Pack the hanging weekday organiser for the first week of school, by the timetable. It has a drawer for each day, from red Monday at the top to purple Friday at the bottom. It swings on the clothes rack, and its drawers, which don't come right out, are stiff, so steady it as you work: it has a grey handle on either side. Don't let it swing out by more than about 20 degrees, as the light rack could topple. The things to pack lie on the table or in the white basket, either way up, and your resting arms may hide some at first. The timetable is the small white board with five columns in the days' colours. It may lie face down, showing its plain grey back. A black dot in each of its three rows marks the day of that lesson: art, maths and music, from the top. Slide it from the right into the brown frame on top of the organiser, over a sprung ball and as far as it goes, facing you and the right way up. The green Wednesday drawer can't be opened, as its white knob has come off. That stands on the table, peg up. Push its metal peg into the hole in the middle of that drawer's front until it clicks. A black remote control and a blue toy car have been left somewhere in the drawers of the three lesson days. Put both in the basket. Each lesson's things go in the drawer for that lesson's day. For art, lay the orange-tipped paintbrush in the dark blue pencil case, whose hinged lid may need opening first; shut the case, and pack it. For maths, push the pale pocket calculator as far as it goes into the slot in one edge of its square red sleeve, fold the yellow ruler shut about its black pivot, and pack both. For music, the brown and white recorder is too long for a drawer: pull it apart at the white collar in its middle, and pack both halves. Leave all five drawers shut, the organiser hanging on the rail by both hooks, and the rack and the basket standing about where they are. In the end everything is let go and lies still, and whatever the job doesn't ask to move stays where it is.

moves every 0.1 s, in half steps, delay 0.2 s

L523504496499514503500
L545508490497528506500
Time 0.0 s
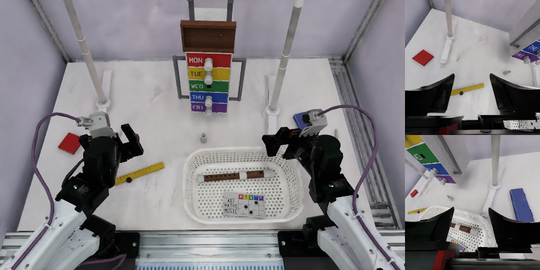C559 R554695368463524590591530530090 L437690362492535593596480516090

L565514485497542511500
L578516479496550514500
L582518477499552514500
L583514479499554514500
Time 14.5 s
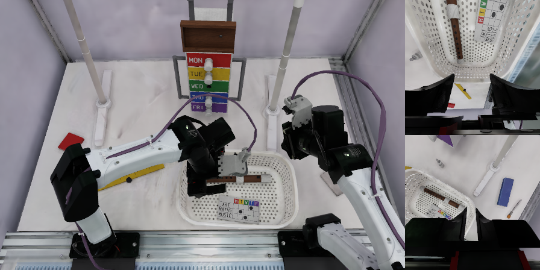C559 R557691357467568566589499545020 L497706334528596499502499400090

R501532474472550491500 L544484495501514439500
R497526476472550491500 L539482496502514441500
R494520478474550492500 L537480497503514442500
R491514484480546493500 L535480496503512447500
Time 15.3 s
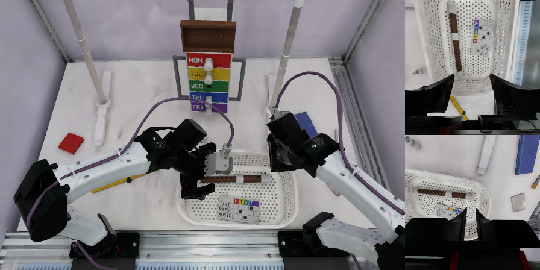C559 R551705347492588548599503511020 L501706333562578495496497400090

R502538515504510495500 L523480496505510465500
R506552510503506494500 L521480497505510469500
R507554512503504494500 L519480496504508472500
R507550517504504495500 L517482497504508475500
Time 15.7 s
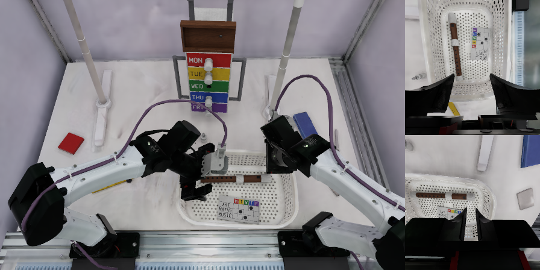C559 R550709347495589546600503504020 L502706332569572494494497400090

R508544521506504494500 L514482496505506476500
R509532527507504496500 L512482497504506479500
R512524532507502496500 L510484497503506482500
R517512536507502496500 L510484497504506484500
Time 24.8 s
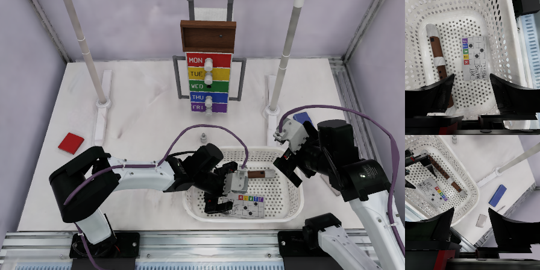C559 R559687344459570559559471575089 L520725328575565489485501401090

R489472474519450496500
R490472478517456497500
R489476481515460498500
R487484482512466500500
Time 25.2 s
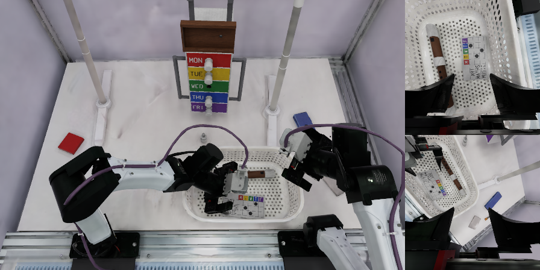C559 R561684342451567555542463583089 L520725328575565489485501401090

R487484482512466500500
R486486480510466501500
R487486482507468500500
R484492484505474501500
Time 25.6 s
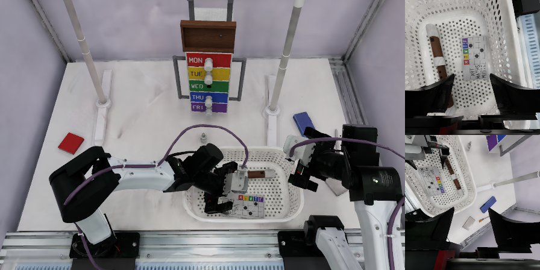C559 R561681340446565554531456584089 L520725328575565489485501401090

R480496486502480503500
R481500488500486504500
R484500489499490505500
R487500489497492506500
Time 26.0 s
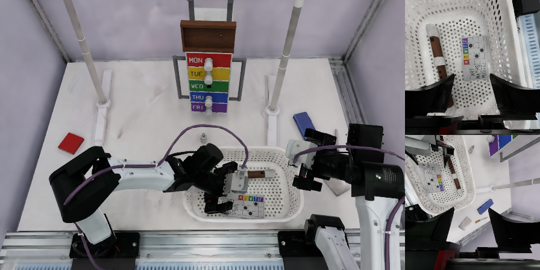C559 R562680340443564551523453585089 L520725328575565489485501401090

R487500489498492508500
R488500491497494506500
R491500493499496505500
R496500498
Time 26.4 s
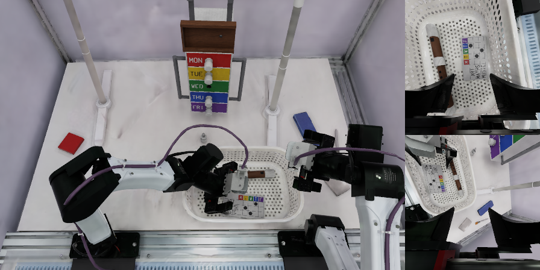C559 R561680339441564550521453586089 L520725328575565489485501401090

hold
hold
hold
hold
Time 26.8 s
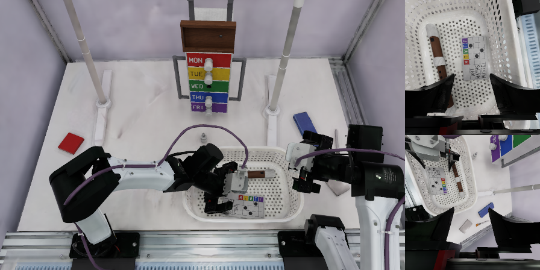C559 R559679338438562548520454586089 L520725328575565489485501401090

L500508493
L502516487500502500500
L502516487
L508516493
L511512503
L513512506504500495500
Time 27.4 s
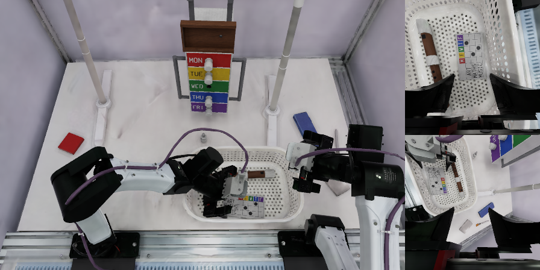C559 R559679338438562548521454586089 L519727325574566487483499401090

L513508506504498495500
L513508506504498495500
L514506508503498494500
L514510508503500494500
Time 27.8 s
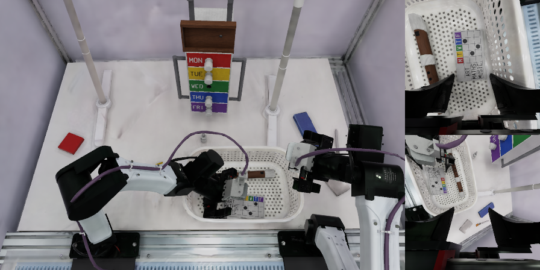C559 R559679338438562548521454586089 L519730325573567486483498401090

L511510507504500495500
L508508505
L502506503
L501508502
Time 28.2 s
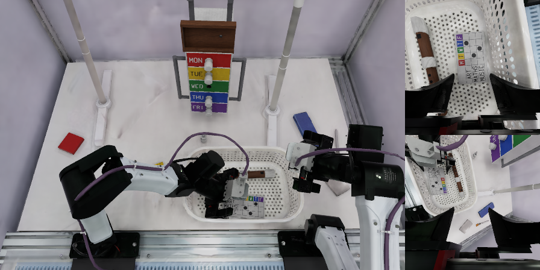C559 R559679338438562548521454586089 L521731326575565487483500401090

L501508502
L499508503
L498508501
L496508500
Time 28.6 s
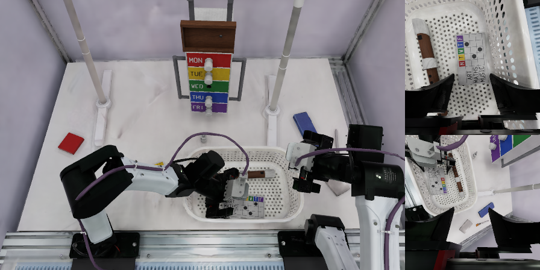C559 R559679338438562548521454586089 L521731326576564487483501401090

L496508500
L494508501
L494508501
L495508499
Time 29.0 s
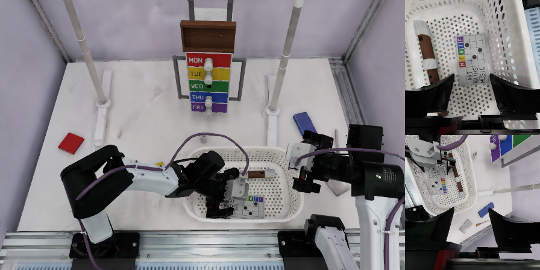C559 R559679338438562548521454586089 L522731326576564487483501401090

L495506499
L495506499
L495506499499500503460
L495506499499500503460
L495506503499498503460
L493506504499498503460
L493506504499498503460
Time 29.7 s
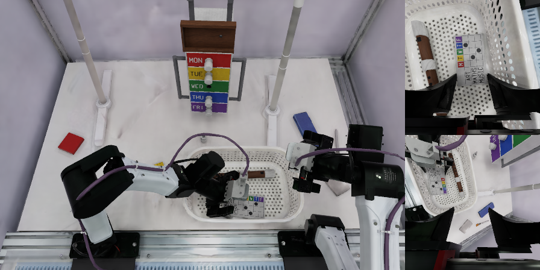C559 R559679338438562548521454586089 L522731325576563487482500402077

L493506504499498503460
L495506503
L495506503
L495506503
L495506503
L495506503
L495506503
L495506503
L495506503
L494506501
L494506501
L495506503
L495506503
L495506503
R486516511 L492492507
R471530522 L490478511502500503490
R464538526 L494460517504500500490
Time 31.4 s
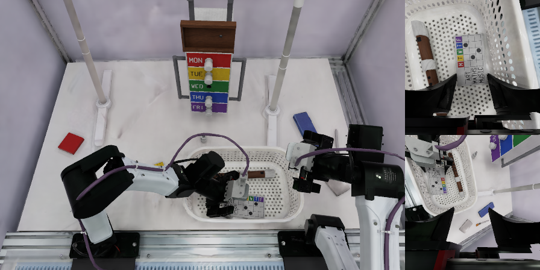C559 R560679338439563548521454586089 L522731325576563487482500402077

R468534528 L497444527507502496490
R483518531503512501500 L504426539510502489490
R491510528503512501500 L517410548514502480490
R495504519503510501500 L530392559518504471490
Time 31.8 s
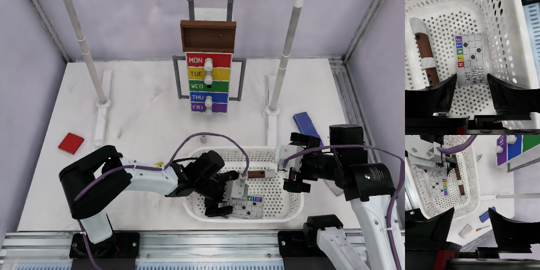C559 R554685340437564544516455588089 L520731326574566487481501402077

R496506514501508502500 L545374564522508462490
R498508508 L550374554521508460490
R498508504 L561354552524512451490
R497506502 L557364534519514454490
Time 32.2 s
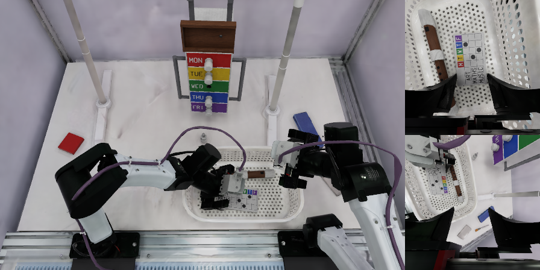C559 R553685343439563548519453586089 L517730332573568490482505402077

R497508502 L564346541521516446490
R497506499 L562356538519514449490
L560364532518512452490
L563352540522516447490
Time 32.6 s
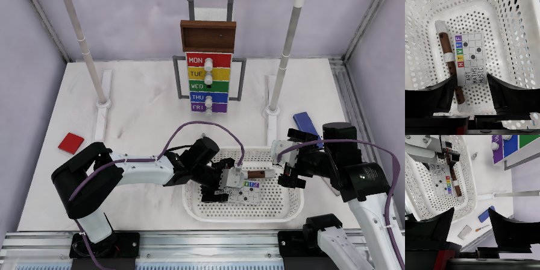C559 R553686344440563548520454586089 L518726336576565492481511403077

L560358532521516448490
L558360531520514451490
L561348541524516446490
L557356534522516450490
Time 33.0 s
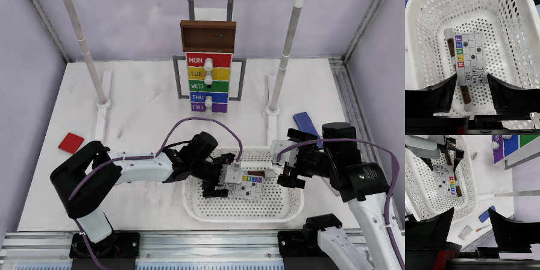C559 R553686344440563548521454586089 L520722339579561492479515403077

L556358532520514451490
L554358540523516449490
L551366531521516453490
L551360544523516449490
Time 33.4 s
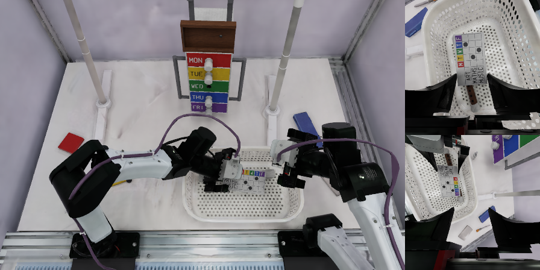C559 R553686344440563548521454586089 L522719342583556493478520405077

L550368538521514453490
L549374532520514456490
L548380534520516456490
L546384538521516457490
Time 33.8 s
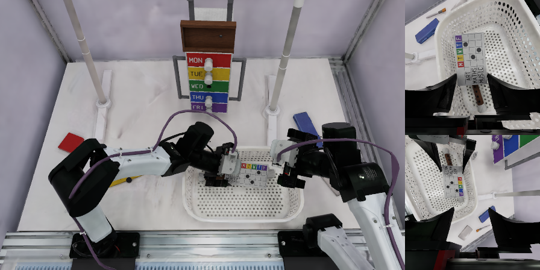C559 R553686344440563548521454586089 L523715345586550494478526406077

L545386545523516456490
L541390538521514460490
L542390531521516460490
L542390528521516460490
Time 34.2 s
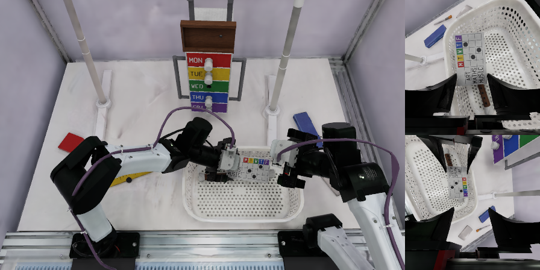C559 R553686344440563548521454586089 L525713349589546494478530407077

L541390529521516460490
L540390532521516460490
L538390533521516460490
L538390529522516462490
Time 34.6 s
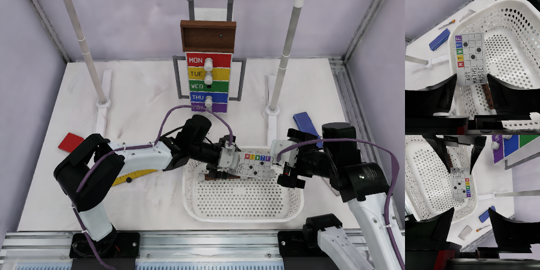C559 R553686344440563548521454586089 L526712351590543493477533408077

L535392524518514464490
L532394518517512467490
L531396517516512468490
L530398515517512469490
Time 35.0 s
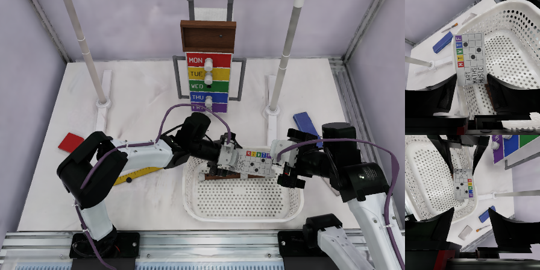C559 R553686344440563548521454586089 L527711353592539492477536410077

L530400515515512470490
L526408513514510473490
L517428506511508480490
L509454495506506487490
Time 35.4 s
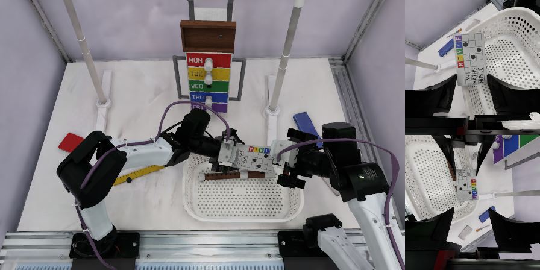C559 R553686344440563548521454586089 L529705356594534492478541412077

L502472492500504493490
L500482496
L499490498
hold
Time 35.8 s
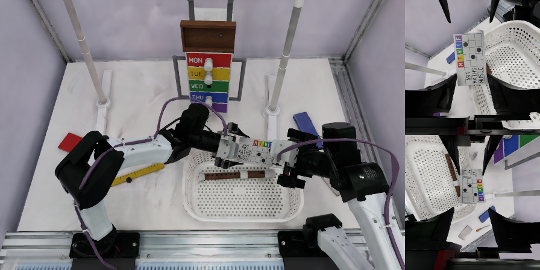C559 R553686344440563548521454586089 L531699356596527490478546414077

L498506501
L498506501
L497506502
L497506502
